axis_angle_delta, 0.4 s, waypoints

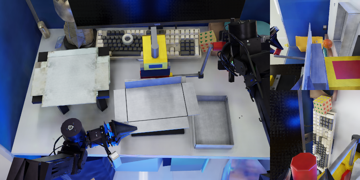R 560 -219 317, 77 1 -64, -64 -1 -77, 40. L 385 58 153, 18 -98 -1, -1 1 -100, 2. Camera 3 3 1011, 52 5 -85, -2 -100 -7

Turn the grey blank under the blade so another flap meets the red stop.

right position: 0.0 0.0 0.0; rotation: -0.11 0.99 0.01 0.1; gripper: 4.1
left position: -7.9 -5.7 0.7; rotation: -0.02 -0.02 1.00 27.6; gripper: 0.0
